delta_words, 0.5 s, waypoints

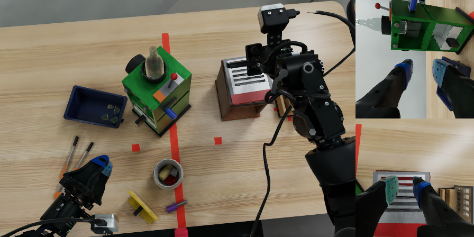R 172 610 318, -9 79 61, 99 -2 17, 17. L -142 624 82, 55 21 81, 3 96 -26, 25. Camera 813, 0 96 26, 100 0 0

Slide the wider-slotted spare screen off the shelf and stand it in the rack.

R left 21 down 28 away 46 tipnear 5 close 1 L right 0 tipaway 0 close 1
